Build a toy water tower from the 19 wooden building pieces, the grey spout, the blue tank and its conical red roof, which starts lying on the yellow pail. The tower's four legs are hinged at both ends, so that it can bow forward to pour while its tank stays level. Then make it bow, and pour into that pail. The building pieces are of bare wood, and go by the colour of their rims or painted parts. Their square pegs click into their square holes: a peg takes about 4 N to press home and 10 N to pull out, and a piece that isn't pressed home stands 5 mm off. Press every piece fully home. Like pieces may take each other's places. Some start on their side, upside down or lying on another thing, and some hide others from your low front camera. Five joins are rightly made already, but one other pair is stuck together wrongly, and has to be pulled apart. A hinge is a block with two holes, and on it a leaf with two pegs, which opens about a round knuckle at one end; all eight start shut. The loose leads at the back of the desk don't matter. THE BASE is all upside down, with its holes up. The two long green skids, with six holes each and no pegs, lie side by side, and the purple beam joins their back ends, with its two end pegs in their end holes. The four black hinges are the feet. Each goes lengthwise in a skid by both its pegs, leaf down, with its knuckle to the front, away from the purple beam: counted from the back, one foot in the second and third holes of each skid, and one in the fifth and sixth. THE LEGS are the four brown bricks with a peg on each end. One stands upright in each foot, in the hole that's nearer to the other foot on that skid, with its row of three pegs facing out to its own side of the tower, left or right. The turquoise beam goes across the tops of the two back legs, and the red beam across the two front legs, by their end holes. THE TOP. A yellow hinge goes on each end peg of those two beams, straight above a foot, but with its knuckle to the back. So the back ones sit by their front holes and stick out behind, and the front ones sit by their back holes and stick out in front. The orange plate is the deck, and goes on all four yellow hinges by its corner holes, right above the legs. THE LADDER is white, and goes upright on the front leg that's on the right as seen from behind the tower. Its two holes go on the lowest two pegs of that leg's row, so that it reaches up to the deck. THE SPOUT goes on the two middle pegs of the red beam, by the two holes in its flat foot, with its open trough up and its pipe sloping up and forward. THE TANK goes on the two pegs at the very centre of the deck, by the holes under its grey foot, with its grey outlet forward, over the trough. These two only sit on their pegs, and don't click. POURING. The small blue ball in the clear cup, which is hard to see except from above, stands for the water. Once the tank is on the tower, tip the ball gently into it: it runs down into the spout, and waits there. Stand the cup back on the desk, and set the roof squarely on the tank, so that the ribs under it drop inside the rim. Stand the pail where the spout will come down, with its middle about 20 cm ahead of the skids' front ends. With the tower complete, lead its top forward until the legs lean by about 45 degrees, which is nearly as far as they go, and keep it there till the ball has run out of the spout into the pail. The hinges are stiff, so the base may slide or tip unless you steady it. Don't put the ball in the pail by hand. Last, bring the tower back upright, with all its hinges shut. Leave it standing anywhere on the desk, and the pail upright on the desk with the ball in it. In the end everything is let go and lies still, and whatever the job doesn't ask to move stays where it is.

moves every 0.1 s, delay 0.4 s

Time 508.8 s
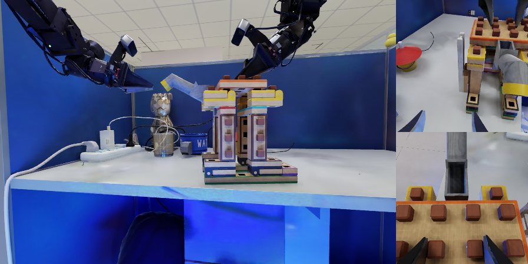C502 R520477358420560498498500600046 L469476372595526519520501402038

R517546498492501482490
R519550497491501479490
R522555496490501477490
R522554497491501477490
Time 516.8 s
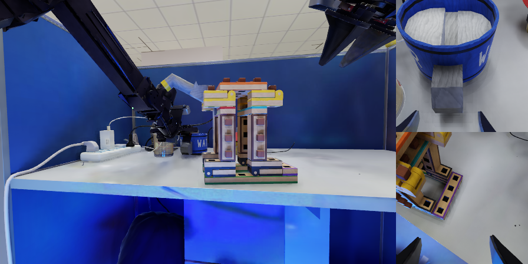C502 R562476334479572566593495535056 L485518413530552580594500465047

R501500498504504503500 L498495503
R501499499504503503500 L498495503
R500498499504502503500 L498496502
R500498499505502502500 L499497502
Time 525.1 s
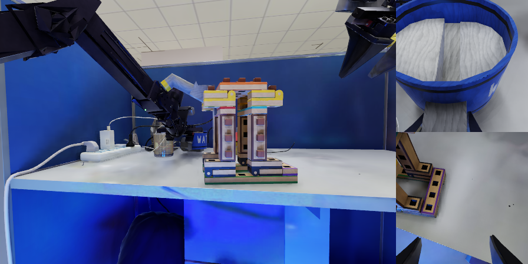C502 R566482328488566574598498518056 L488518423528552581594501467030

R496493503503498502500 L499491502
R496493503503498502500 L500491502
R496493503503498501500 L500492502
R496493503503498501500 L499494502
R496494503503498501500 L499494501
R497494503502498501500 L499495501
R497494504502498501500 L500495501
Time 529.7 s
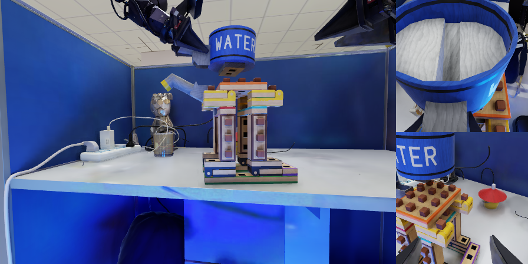C502 R554466331454512588589500546056 L505459361586551507507501400030

R497494499 L504505493498504497490
R497494499 L504505493498504497490
R497494499 L503505493498504497490
R497494499 L503504492498504497490
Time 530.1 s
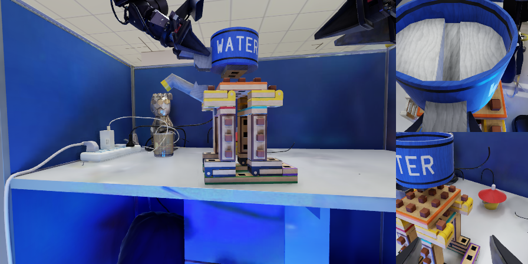C502 R554465331454512588589500547056 L505462360586551505505502400030

R498494499 L503501493499504497490
R499494500 L503498494499503497490
R498494499 L503497494498503498490
R498494499 L503498493498503498490
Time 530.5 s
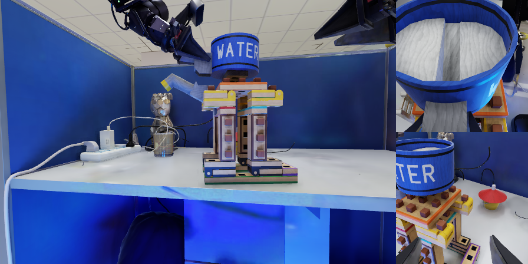C502 R554465331454512588589500547056 L505465359586551504504501400030

R498494499 L503498493498503498490
R497494499 L503500494498503498490
R497494499 L503500495498503498490
R498494499 L502499495498503498490
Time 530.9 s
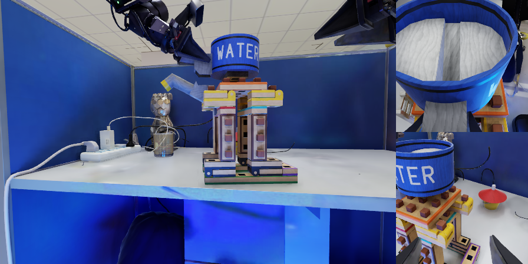C502 R554465331454512588589500547056 L505464359586550505504502400030

R498494499 L502499494498503498490
R497494499 L502499494498503498490
R497494499 L503500495498503498490
R498494499 L503500495498503498490
R498494500 L502499494498503498490
R498494500 L502499494498503498490
R499494500 L503499495498503498490
R499494499 L503499494498503498490
R498494499 L502500494497503498490
R497494499 L502500494497503498490
R497494499 L502500494497503498490
R498494499 L502500494497503498490
R498494499 L502500494497503498490
R498494499 L502500496498502498490
R498494499 L501501498
R497494499
R497494499
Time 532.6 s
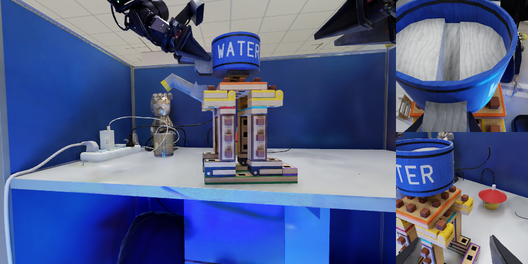C502 R554465331454512588588500547056 L506464358587549503503501400030

R498494499
R498494499
R498494499
R498494499
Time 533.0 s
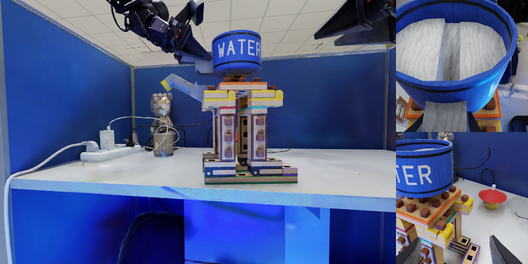C502 R554465331454512588588500547056 L506464358587549502502500400030

R497494499 L500503500
R497494499 L500506500
R498494499 L500507500
R498494499 L500505500
R498494499
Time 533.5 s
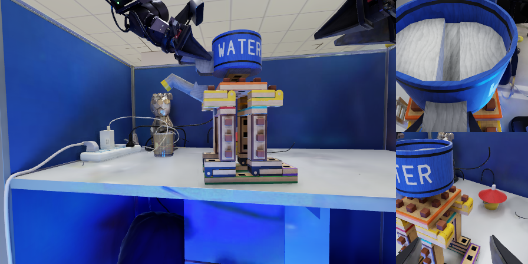C502 R554465331454512588588500547056 L506465358587548501501500400030

R498494499
R497494499 L500499500
R497494499
R498494499 L500500500
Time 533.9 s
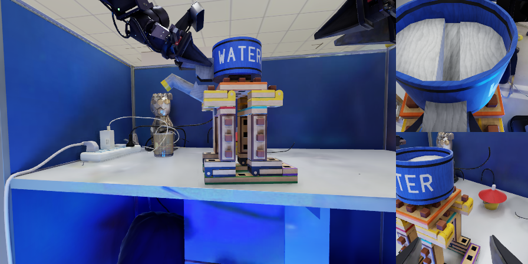C502 R554465331454512588588500547056 L506468358587549501501499400030

R498494499 L500501500
R497494499 L500501500
R497494499 L500501500
R498494499
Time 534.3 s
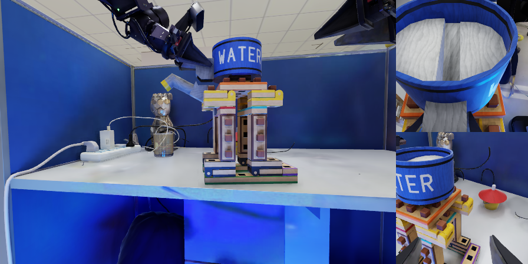C502 R554465331454512588588500547056 L506468358587548501501500400030

R498494499
R498494499
R498494499
R497494499
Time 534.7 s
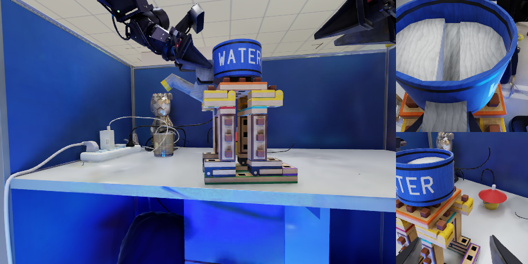C502 R554465331454512588588500547056 L506469358587549501501500400030

R497494499
R498494499
R498494499
R497494499
R497494499
R498494499
R498494499
R498494499
R498494499
R498494499
R498494499
R497495499
R497495499
R498494499
R498494499
R498494499
R498495499
R497495499
R497494499
R498494499
R498495499 L500501500
R497494499 L500503500501501500490
R497494499 L500504501
R498495500 L499505501500501501490
R499495500 L499506500
R498494499 L499508500499500501490
R498494499 L498511500498499502490
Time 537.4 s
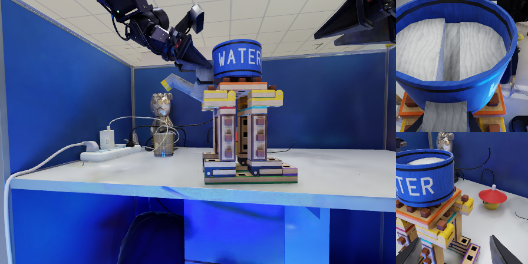C502 R554465330454512588588500547056 L506469358587548501501500400030

R498495499 L498512501497499503490
R498495499 L498511501497499504490
R498495499 L498507500498499502490
R497495499 L499503500500500501490
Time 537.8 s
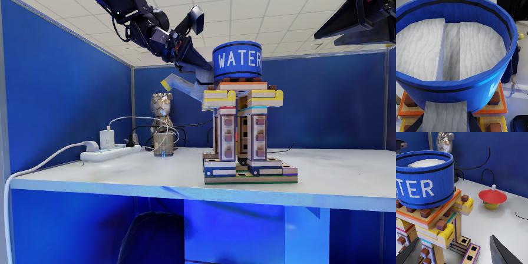C502 R554465331454512588588500547056 L506470358588548501501501400030

R497495499 L499503500
R498495500 L499503500
R499495500 L499504501
R498495499 L499504501
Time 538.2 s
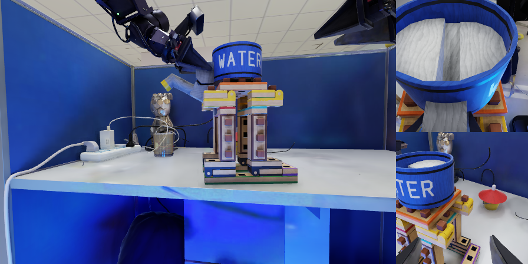C502 R554465330454512588588500547056 L506470358588548501501501400030

R498494499 L499504500
R498495499 L499504500
R498495499 L499504500
R498495500 L499504500
R498495500 L499504501
R498495499 L499503500
R499495500 L499503500
R499495500 L499503500
R498495499 L499504500
R498494499 L499503500
R498495499 L499503500
R498495499 L499503500
R497495499 L499503500
R497495499 L499503500
R498495499 L499503500
R499495500 L499503501
R499495500 L499503500
R498495499 L500503500
R497495499 L500503500
R498495499 L499503500
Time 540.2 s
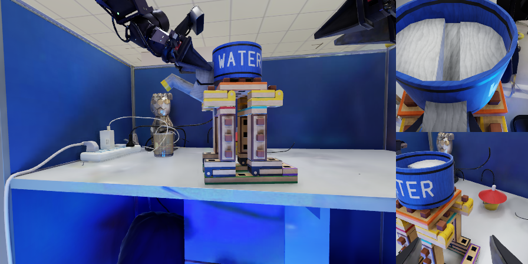C502 R554465330454512588588500547056 L506470358587549501500501400030

R499495500 L499503500
R498495499 L500503500499500501514
R497494499 L500503500499500501514
R497495499 L500503501499499500510
R498495499 L500501502
R498495499 L501501502
